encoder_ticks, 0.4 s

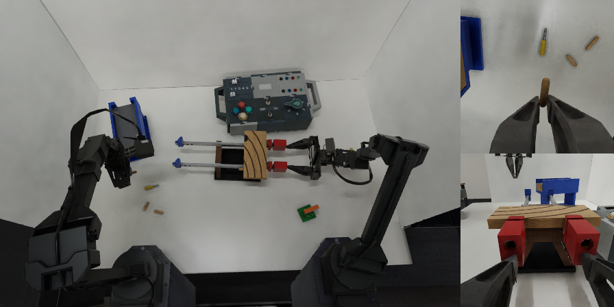R joints -17 48 25 -101 -92 15, 353 -179 93, 8 100 0, 100 -8 1, 66. L joints 10 -4 35 -1 59 82, 291 347 162, -1 0 -100, -95 -30 1, 6. Camera -20 32 1017, 39 -1 -92, -4 -100 -1
1854,2593,2337,900,1001,2223,66,2160,2007,2446,2040,2714,2984,6

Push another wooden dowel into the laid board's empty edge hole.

1854,2593,2337,900,1001,2223,67,2029,2027,2383,2041,2746,2901,0
